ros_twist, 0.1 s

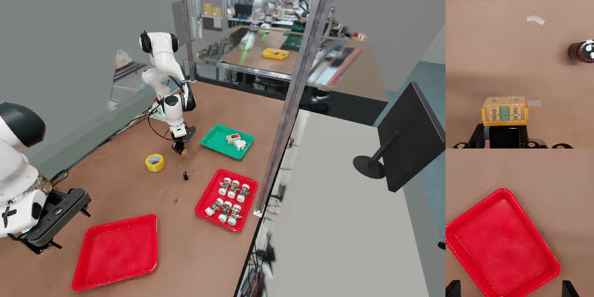R 548 -531 426, 3 1 -100, 7 -100 -1, 89. L 435 100 123, 1 0 -100, 9 -100 0, 35. Camera 1007 -563 968, -29 65 -70, 91 42 2

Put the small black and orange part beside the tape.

right_twist: {linear: {x: 0.000, y: 0.000, z: 0.000}, angular: {x: 0.00, y: 0.00, z: 0.00}}
right_gripper: {position: 0.089}
left_twist: {linear: {x: -0.036, y: -0.073, z: -0.091}, angular: {x: 0.03, y: 0.02, z: 0.32}}
left_gripper: {position: 0.000}
